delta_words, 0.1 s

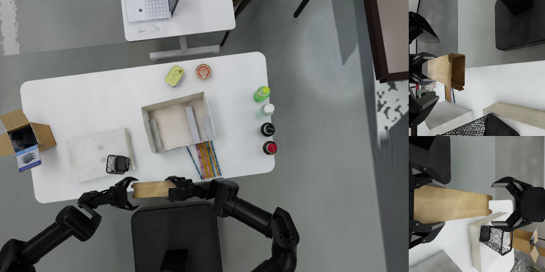R -144 1246 -156, -77 63 -5, -7 -1 100, 66. L -266 1214 -167, 67 74 6, -8 0 100, 95. Camera 1366, 1 100 6, 100 -1 0

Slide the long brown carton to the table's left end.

R tipaway 0 close 26 L right 4 cw 1 close 1
